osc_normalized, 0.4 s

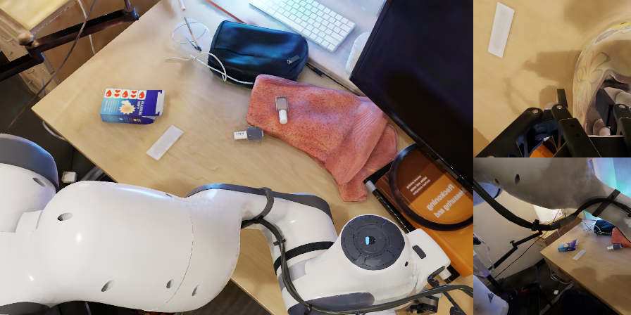R 720 -344 106, 28 -27 -92, -65 65 -39, 36. Camera 423 -293 923, 20 38 -90, 89 -46 0

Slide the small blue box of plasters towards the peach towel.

[0.003, -0.001, -0.001, 0.000, 0.000, 0.000, 0.17]
